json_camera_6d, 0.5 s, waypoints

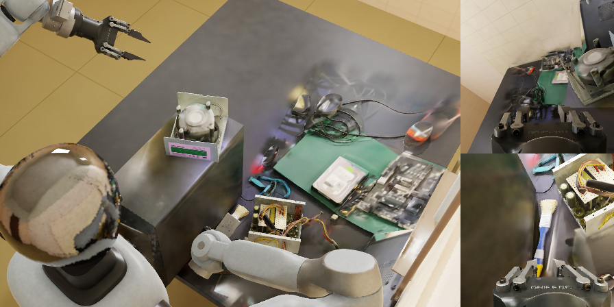R -36 237 1550, 3 5 100, 81 59 -5, 24. L -215 -259 1372, 84 27 47, -26 96 -8, 45. Camera 1473, 0 -59 -81
{"right": {"position": [-0.036, 0.237, 1.550], "rotation": [0.593, -0.805, 0.024, 0.805, 0.591, -0.051], "gripper": 0.024}, "left": {"position": [-0.215, -0.259, 1.372], "rotation": [0.477, 0.060, -0.877, -0.261, 0.962, -0.076], "gripper": 0.045}}

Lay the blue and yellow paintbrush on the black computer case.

{"right": {"position": [-0.020, 0.227, 1.639], "rotation": [0.610, -0.791, -0.041, 0.791, 0.611, -0.035], "gripper": 0.023}, "left": {"position": [-0.215, -0.259, 1.371], "rotation": [0.477, 0.060, -0.877, -0.261, 0.962, -0.076], "gripper": 0.046}}
